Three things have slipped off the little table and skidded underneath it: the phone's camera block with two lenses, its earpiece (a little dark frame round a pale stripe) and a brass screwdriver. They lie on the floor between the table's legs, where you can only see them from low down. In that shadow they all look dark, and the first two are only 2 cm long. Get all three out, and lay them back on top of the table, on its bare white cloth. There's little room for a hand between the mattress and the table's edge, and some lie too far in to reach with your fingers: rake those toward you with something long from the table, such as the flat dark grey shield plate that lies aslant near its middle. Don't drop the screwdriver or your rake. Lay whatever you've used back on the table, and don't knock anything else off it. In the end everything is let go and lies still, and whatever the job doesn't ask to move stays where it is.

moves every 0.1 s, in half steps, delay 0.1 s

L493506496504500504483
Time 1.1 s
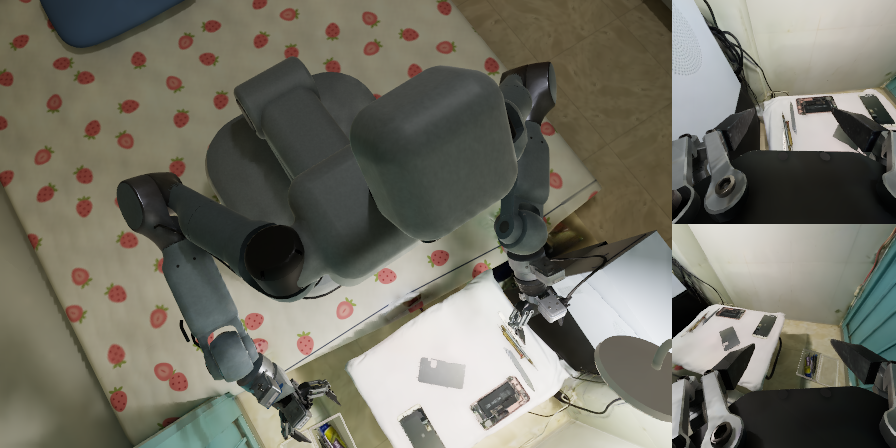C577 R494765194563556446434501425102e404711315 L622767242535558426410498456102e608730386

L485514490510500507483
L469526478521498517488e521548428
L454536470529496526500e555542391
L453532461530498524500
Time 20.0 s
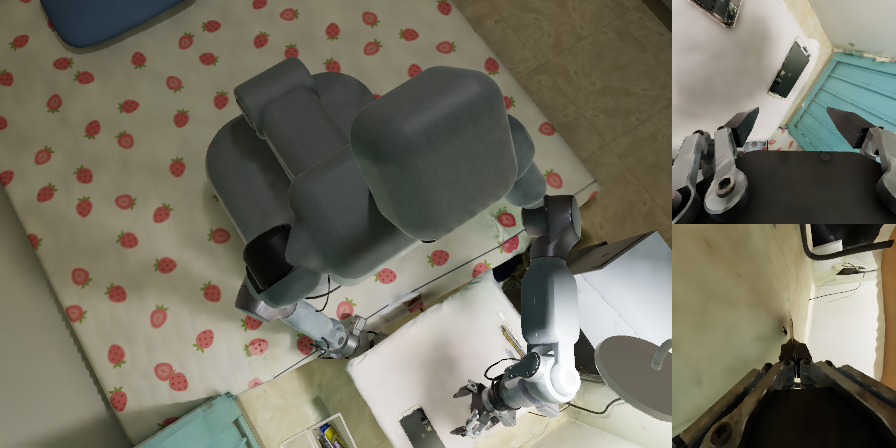C577 R554869211581541458537409481002e450761271 L568787195453579461472445422092e619742313

R475500514505500512498
R453488526509500518498
R435482536512500524498e402462516
R430478541515500528498e402456511
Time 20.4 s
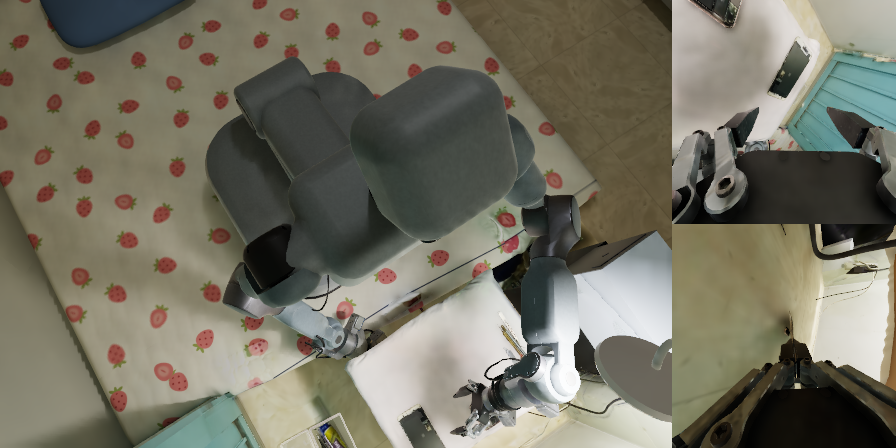C577 R546868214575554461548416475002e440757274 L568787195453579461472445422092e619742313

R429476547514496525498
R431478548512496524498
R427482539512494524498
R425482538512492521498
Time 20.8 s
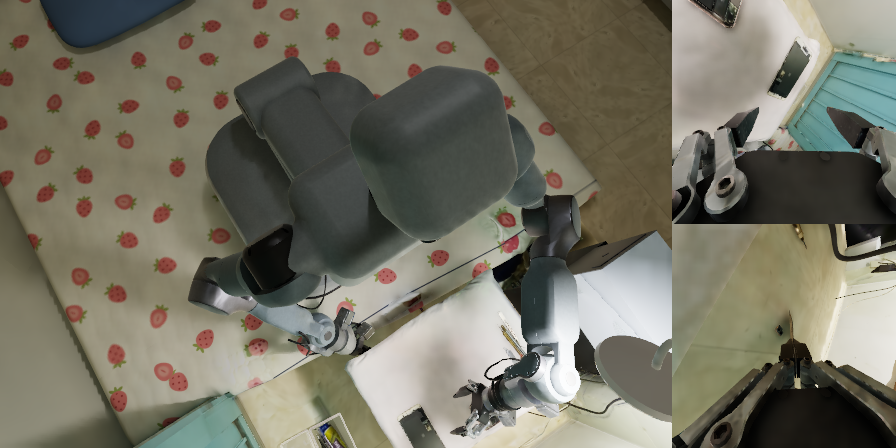C577 R533864222566568467561427470002e425749274 L568787195453579461472445422092e619742313

R427490524505478512498
R434498516503462504498
R438504494498458499498
R447504485497460496498
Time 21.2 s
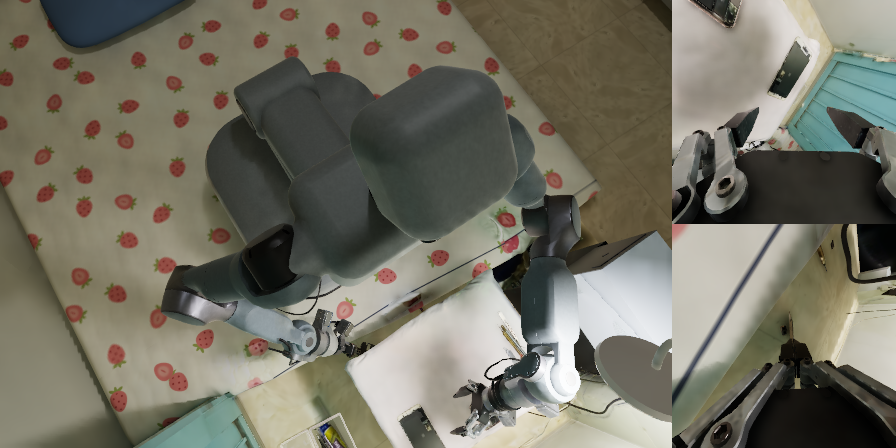C577 R519862227566574483571432481002e414740267 L568787195453579461472445422092e619742313

R450508484499460497498
R450508479498458499498
R451508473498458499498
R451508469500460500498
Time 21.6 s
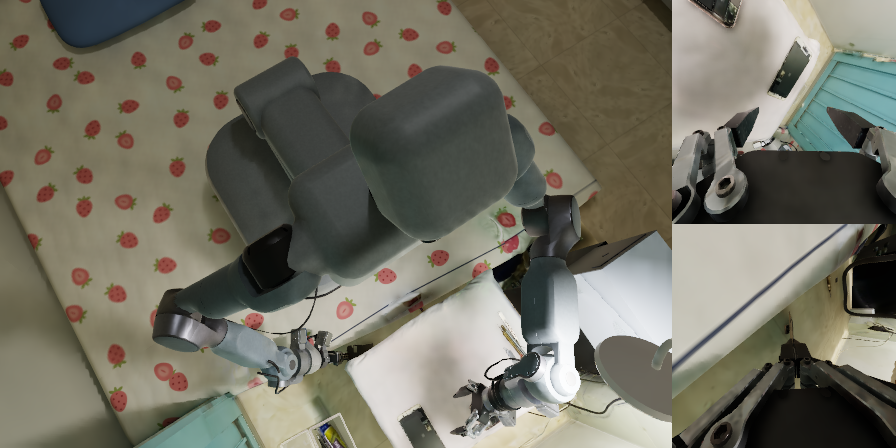C577 R509862224570571507571429507002e414736252 L568787195453579461472445422092e619742313

R449506463499460502498
R447504458497460505498
R438498453495466515498
R431492450491470522498
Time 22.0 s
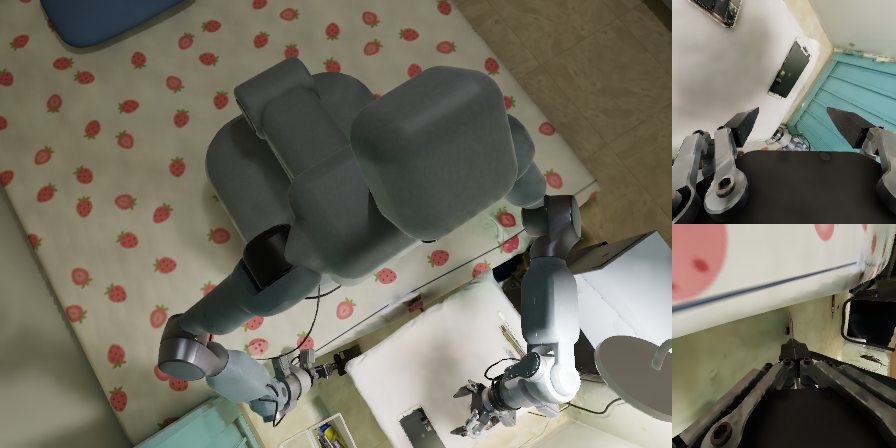C577 R500862219565572524568431525002e417733241 L568787195453579461472445422092e619742313

R428488452487474525498e492448445
R433488455487478527498e490446448
R434488462487488527498
R438488467487500527498
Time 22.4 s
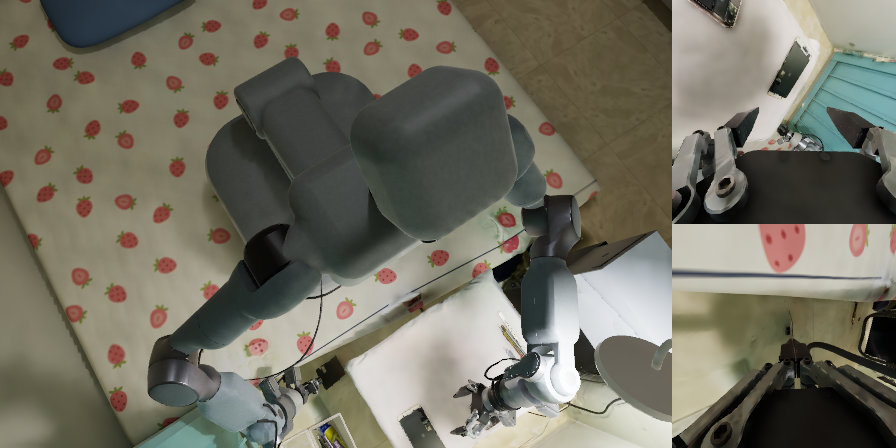C577 R487859208547584526573446542002e415724231 L568787195453579461472445422092e619742313

R442492477488504523498
R456494485492502516498
R470498489495500511498e495474484
R476500490496500507498e499476479
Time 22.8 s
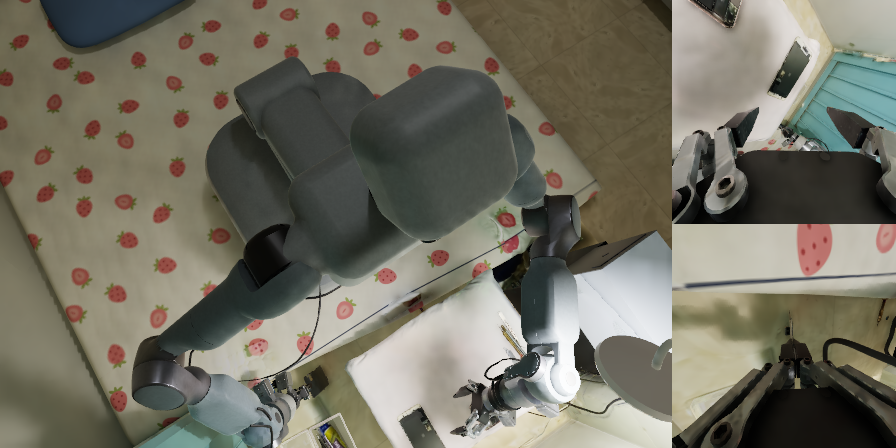C577 R477857203535592519580460544002e411718231 L568787195453579461472445422092e619742313

R484502496
R491502500
R493502501
R494504499
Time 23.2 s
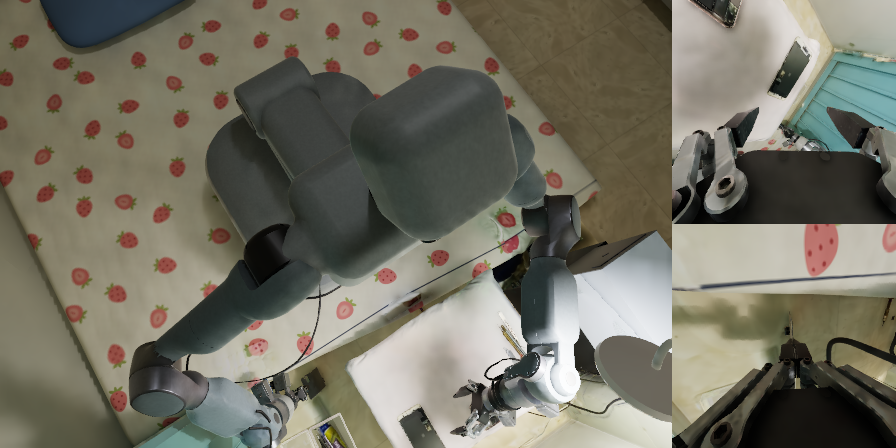C577 R475857202533593518581462544002e411715228 L568787195453579461472445422092e619742313

R496504500
R496502500
R496502500
R496502500
R496502500
R496502500
R496502500
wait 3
R501494503
R505488503502500496498
R515478505511520496498
R526470506520538496498
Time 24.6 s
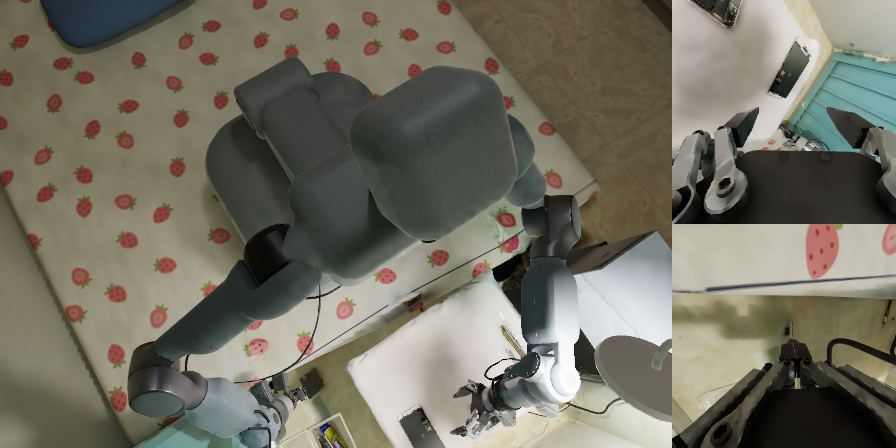C577 R475856203533592519583462541002e411714228 L568787195453579461472445422092e619742313

R533468505525552499498e496486496
R531472505530566502498e496486496
R529476508530568504498
R529480508530568504498
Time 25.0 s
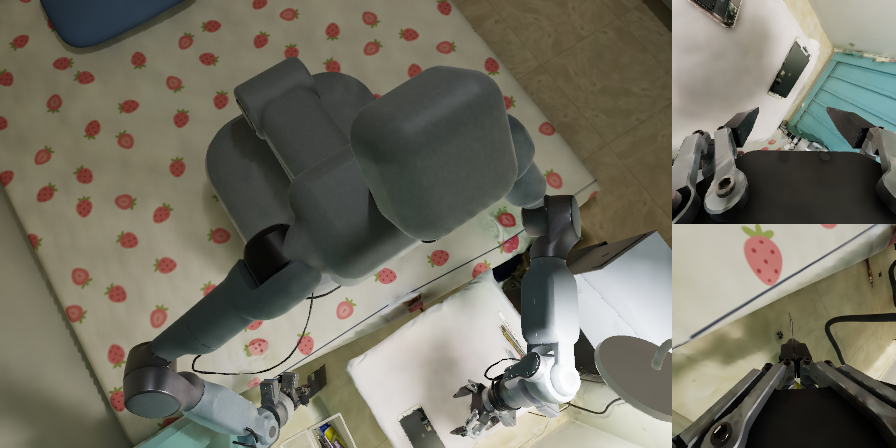C577 R479851205540589521592460495002e410713229 L568787195453579461472445422092e619742313

R529480510532568503498
R527484505534568504498
R524488505536566505498
R525490504536566505498
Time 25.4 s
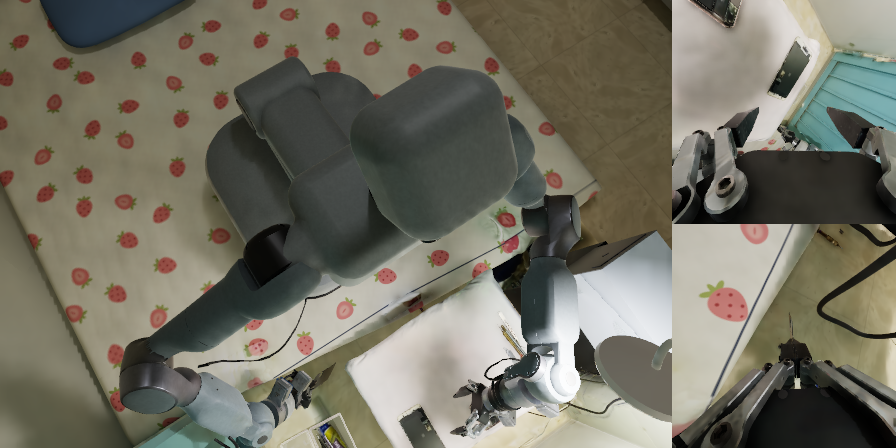C577 R483849208547586521576473441002e408712231 L568787195453579461472445422092e619742313

R524494505536566505498
R525494508536566505498
R522496509538566505498
R522496509540564505498
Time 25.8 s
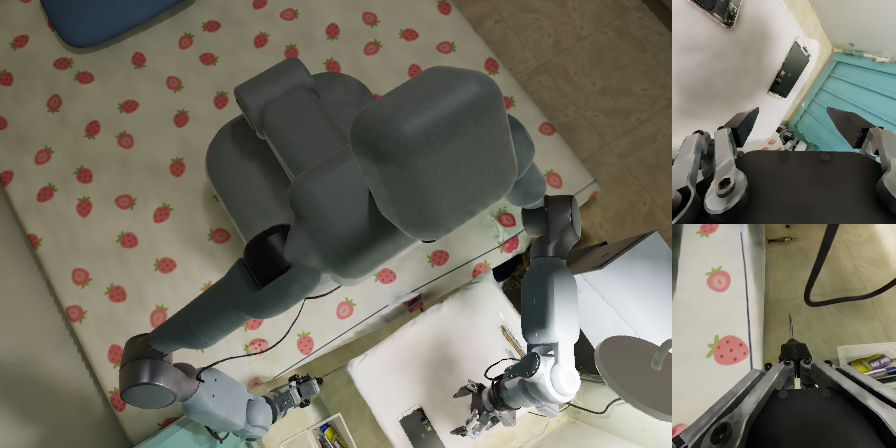C577 R486848210553583520538499407002e407714233 L568787195453579461472445422092e619742313

R520498505543564504498
R516500504542564505498e494522530
R513502505542564505498e492520534
R516498508543566504498
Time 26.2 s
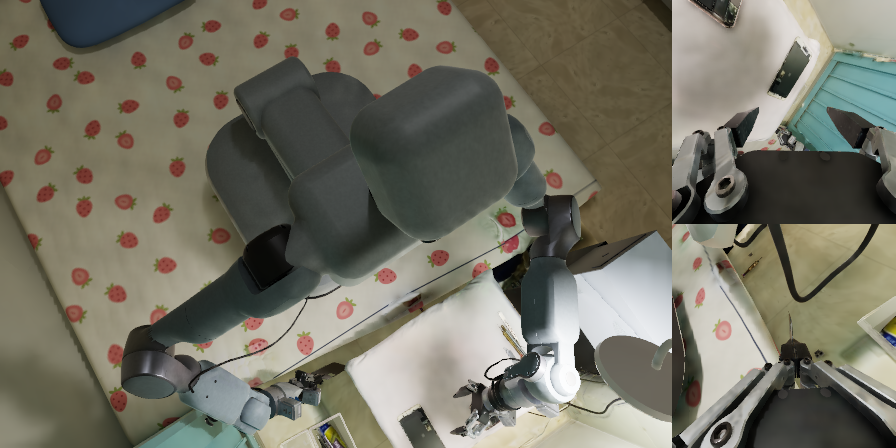C577 R490848213560578520485535408002e407717238 L568787195453579461472445422092e619742313

R511502505545562505498
R513504506547560504498
R513504505547560504498
R510506507547558504498
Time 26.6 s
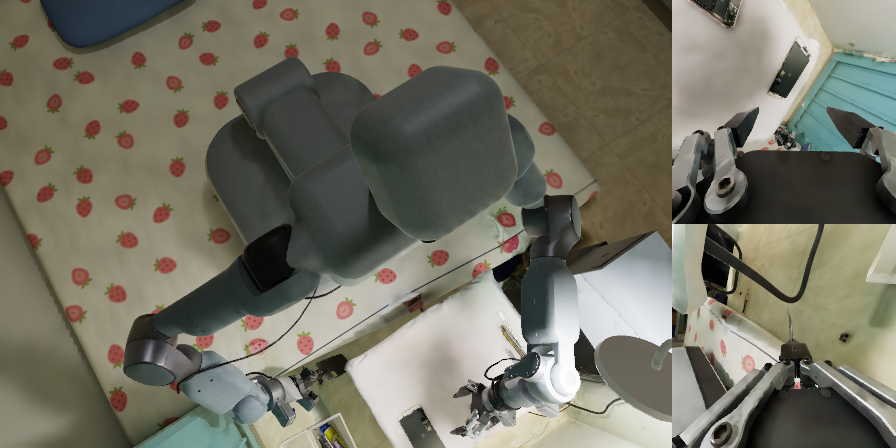C577 R491849215565573519451560436002e406721242 L568787195453579461472445422092e619742313

R510506507543552504498
R508504506538546504498
R507500504526532502498
R505500503515518501498
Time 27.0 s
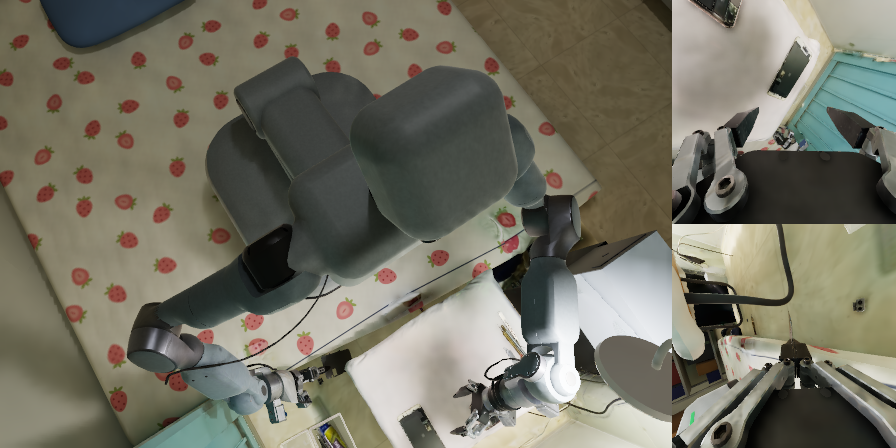C577 R493850217570570516434572478002e406724247 L568787195453579461472445422092e619742313

R505500498507508499498
R504498496e501496489
R504498493e499492488
R504496493
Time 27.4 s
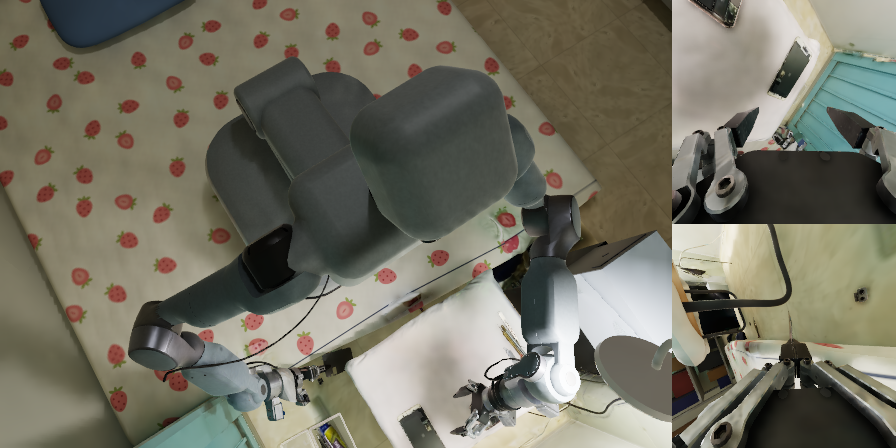C577 R493850218571569516433573486002e406725248 L568787195453579461472445422092e619742313

R504496493
R504496493
R502498496
R502498496
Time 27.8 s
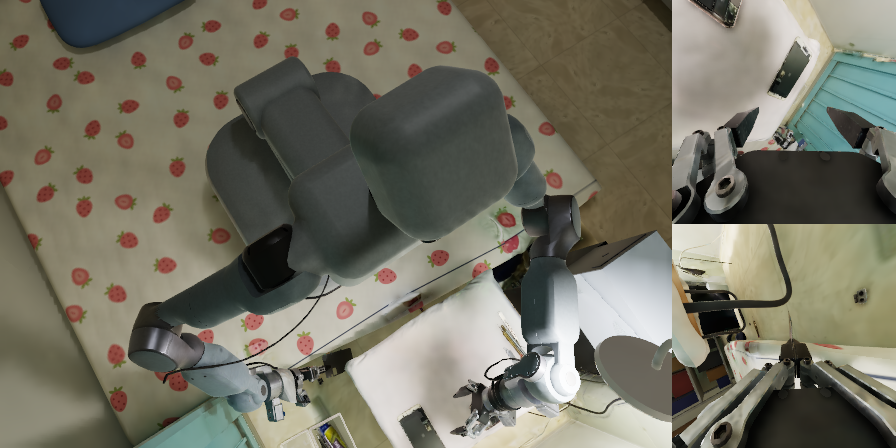C577 R493850218571569516433573485002e406724247 L568787195453579461472445422092e619742313

hold
hold
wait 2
R511500510503506499498
R520498519504510496498
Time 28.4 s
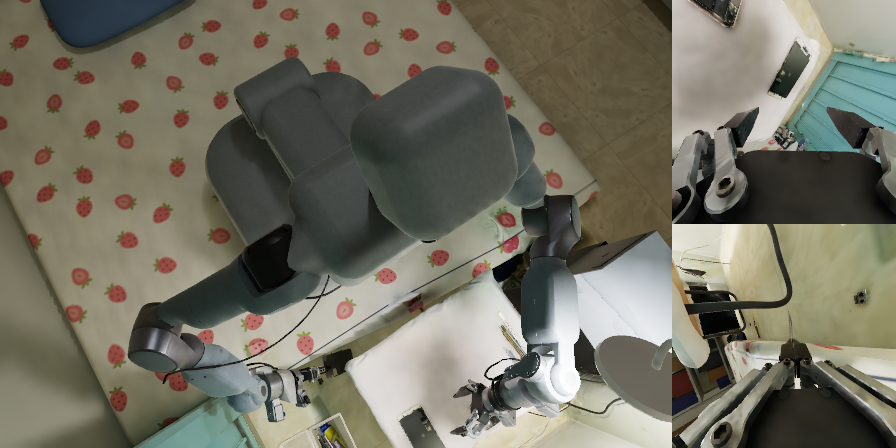C577 R494850217571569515433573486002e406725248 L568787195453579461472445422092e619742313

R545500545510514489498
R562504558513520487498e505522525
R578508555509518482498e519536525
R581516548503510481498
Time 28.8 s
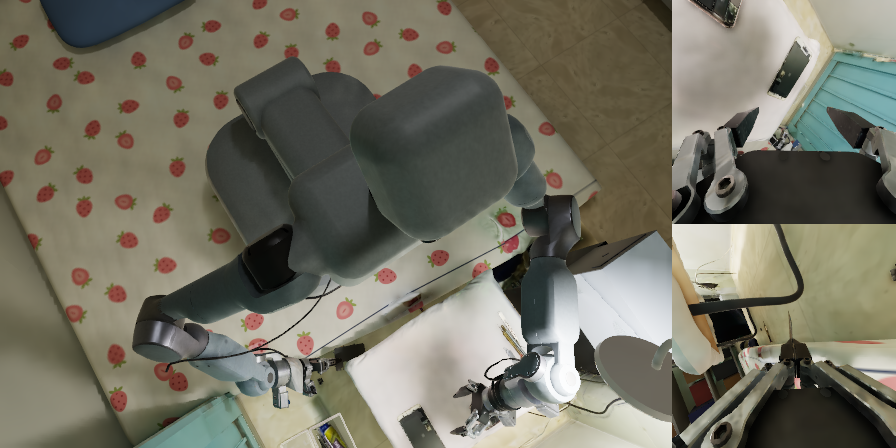C577 R506850226579561509439579499002e408730253 L568787195453579461472445422092e619742313

R583518535500508482498
R577518525497508483498
R571518523499508484498
R568518525501508485498
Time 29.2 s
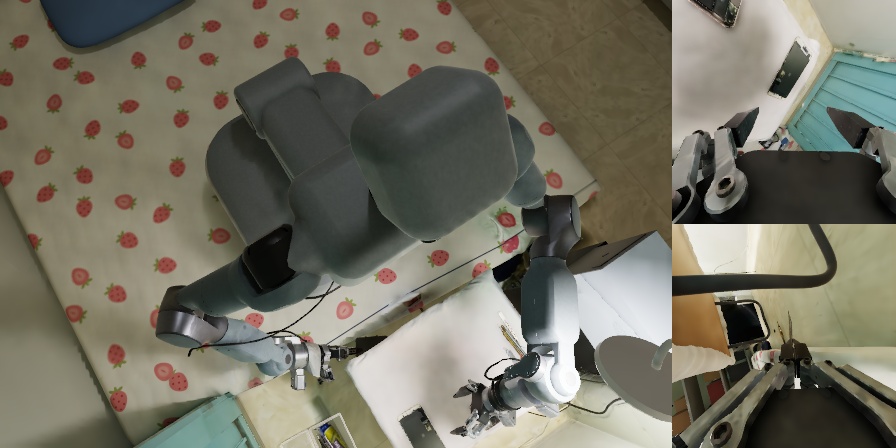C577 R523853231587550504450587502002e416740258 L568787195453579461472445422092e619742313

R565516522500506487498
R563516521501506489498
R564512519501506489498
R565510522500504491498
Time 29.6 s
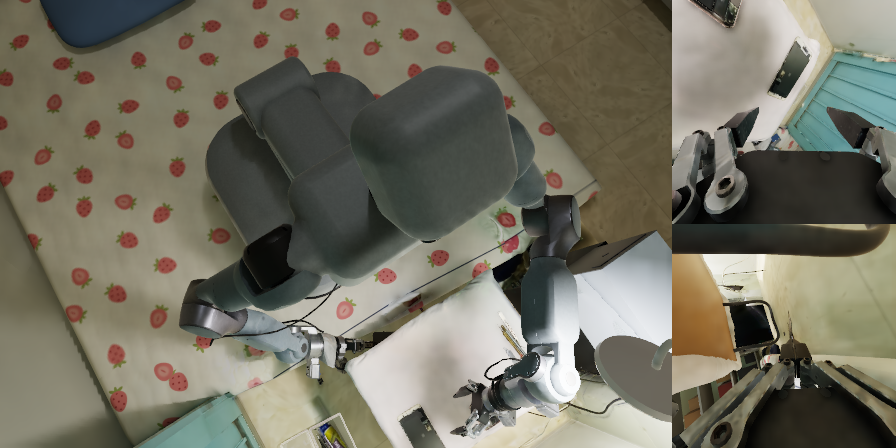C577 R536855235591541500459591504002e425748262 L568787195453579461472445422092e619742313

R564510523496500494498
R567508523494496495498
R567510518488486496498
R567514514481476497498
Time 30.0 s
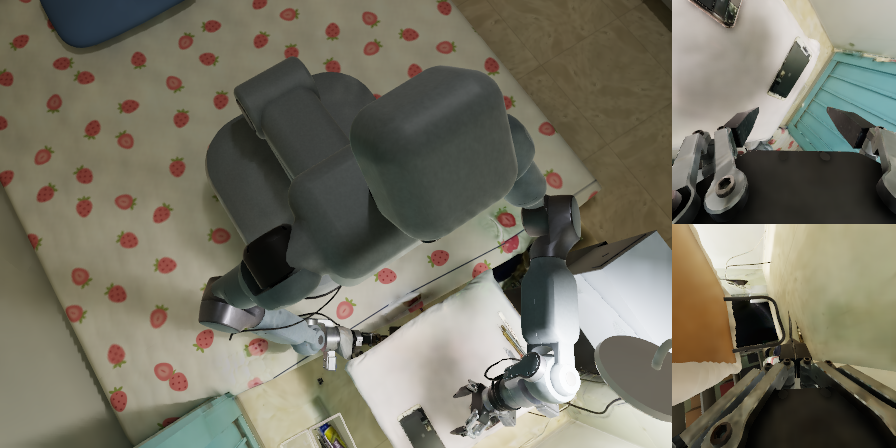C577 R548856239592538501462592500002e433753263 L568787195453579461472445422092e619742313

R561522513480472499498
R553530520482472500498e566524475
R537532528489478504498e555520488
R529530528496486504498
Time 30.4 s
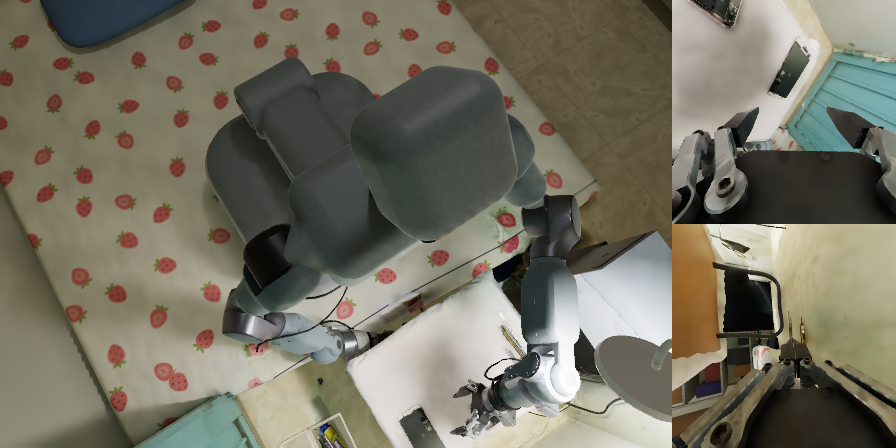C577 R561861243591539515464591479002e445758258 L568787195453579461472445422092e619742313

R514524525498490504498
R511514519499494502498
R504508509
R504502506
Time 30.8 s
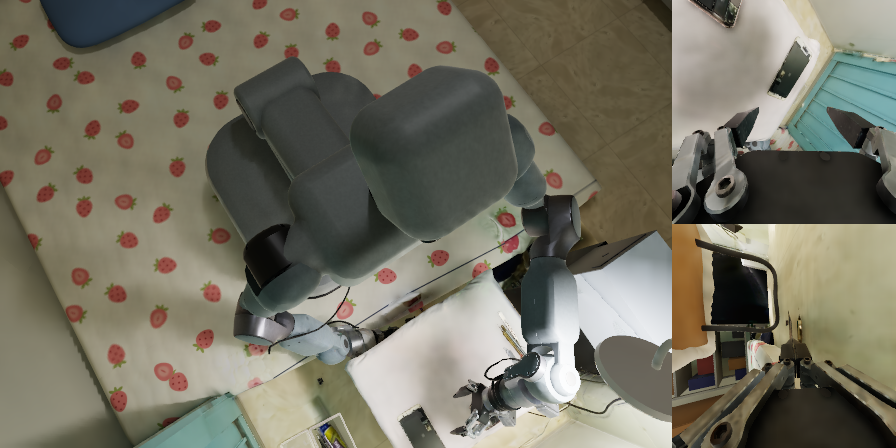C577 R563865246589541518464590477002e449759257 L568787195453579461472445422092e619742313

R502502505
R502502505
R502500505
R504500506
